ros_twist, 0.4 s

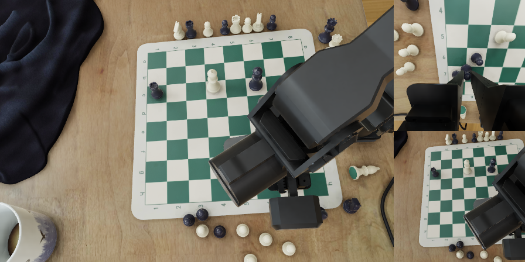R 139 86 49, 0 0 -100, 2 -100 0, 8. Camera 221 204 563, 9 -35 -93, -99 1 -10

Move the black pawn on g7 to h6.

twist: {linear: {x: 0.016, y: 0.016, z: -0.002}, angular: {x: 0.00, y: 0.00, z: 0.00}}
gripper: {position: 0.000}
